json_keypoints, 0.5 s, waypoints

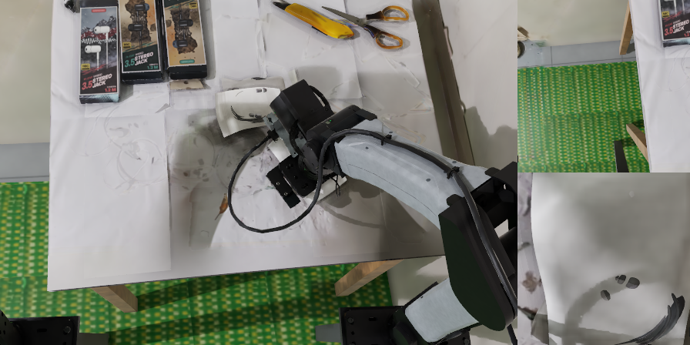R 268 -168 29, 16 -5 -99, 57 -81 13, 98. L 278 357 314, 46 1 -89, -1 -100 -2, 98. Camera 2 -5 849, 31 -9 -95, -3 -100 8
{"right": {"points": [249.4, -161.6, 146.9, 234.5, -119.6, 20.8, 301.7, -215.6, 36.3]}, "left": {"points": [223.1, 355.9, 420.5, 277.2, 298.0, 312.7, 278.8, 416.2, 314.9]}}

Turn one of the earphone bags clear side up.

{"right": {"points": [250.7, -163.4, 141.3, 244.3, -126.8, 15.5, 302.0, -214.7, 31.9]}}
